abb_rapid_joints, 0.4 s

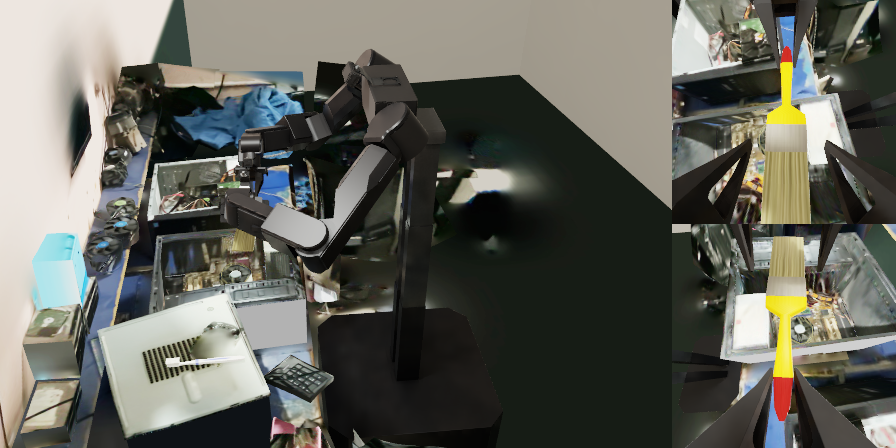R joints -34 28 39 -90 -55 50 63, 510 -48 243, 4 70 -71, 100 -6 0, 24. L joints 54 -39 -63 87 61 -54 -49, 520 93 268, -5 -64 -77, -100 10 -2, 87. Torso joints 21. Base. Camera 421 1689 1324, -8 -82 -56, -100 10 0
T_ROB_R: MoveAbsJ [-33.8,27.6,39.1,-90.4,-55.3,50.4,63.1], vmax, fine, tool0;
T_ROB_R: g_MoveTo 23.7;
T_ROB_L: MoveAbsJ [53.5,-39.4,-62.8,87.4,61.4,-54.4,-49.4], vmax, fine, tool0;
T_ROB_L: g_MoveTo 87.0;
Set_torso [20.9];
Set_base [0.0,0.0,0.0];

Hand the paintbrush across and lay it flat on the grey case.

T_ROB_R: g_MoveTo 0.0;
T_ROB_L: MoveAbsJ [51.3,-37.7,-62.8,85.3,57.6,-54.7,-47.2], vmax, fine, tool0;
T_ROB_L: g_MoveTo 88.7;
